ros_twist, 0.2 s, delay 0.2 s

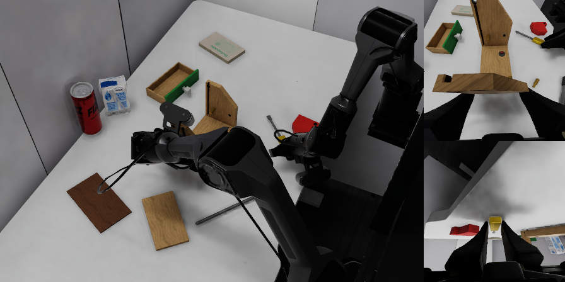R 194 -80 16, 46 -41 -79, 68 74 1, 21. L 396 76 67, -4 -67 -74, -100 6 0, 88. Camera -14 731 1023, 30 -57 -77, -89 -46 0

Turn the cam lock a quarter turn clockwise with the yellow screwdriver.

right_twist: {linear: {x: 0.008, y: 0.029, z: 0.133}, angular: {x: 0.50, y: 0.19, z: -0.19}}
right_gripper: {position: 0.006}
left_twist: {linear: {x: 0.003, y: 0.004, z: 0.001}, angular: {x: 0.00, y: 0.00, z: 0.02}}
left_gripper: {position: 0.081}
